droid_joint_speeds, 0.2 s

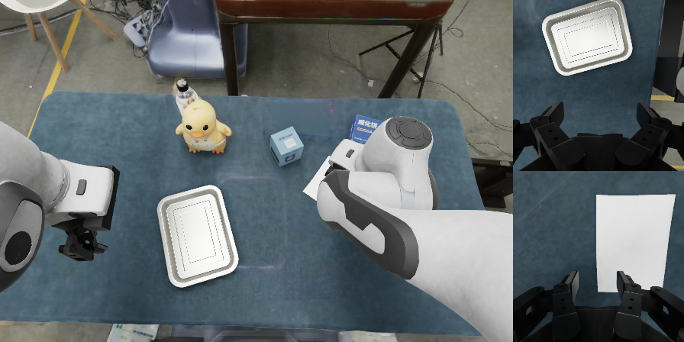R joints 23 -1 -24 -147 -1 146 -99, 447 -254 131, 0 0 -100, 82 -57 0, 45. L joints 1 -41 1 -155 -1 113 44, 327 257 302, 0 -3 -100, -100 -5 0, 85. Camera 197 -29 866, 40 1 -92, 4 -100 0

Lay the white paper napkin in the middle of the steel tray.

[0.01, 0.05, 0.00, 0.00, 0.03, 0.04, -0.01, 0.47, 0.00, 0.00, 0.00, 0.00, 0.00, 0.00, 0.00, 0.00]
